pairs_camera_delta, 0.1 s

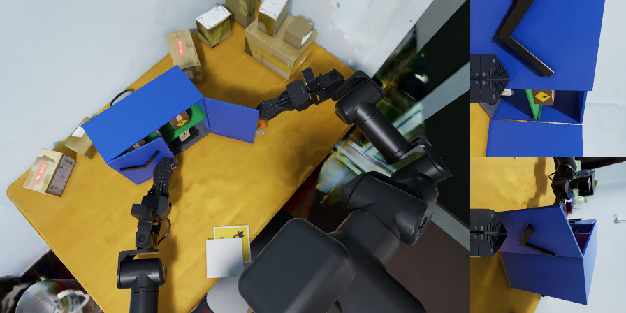R 72 -135 949, -88 37 30, -28 -91 30, 0. L -224 18 942, 9 -92 39, 100 9 -3, 0. Camera 1028, 0 -31 -95

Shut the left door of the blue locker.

R: position x=+0 y=+0 z=+0 | L: position x=-3 y=+0 z=-1 rotation rx=+0.2 ry=-0.3 rz=-0.1
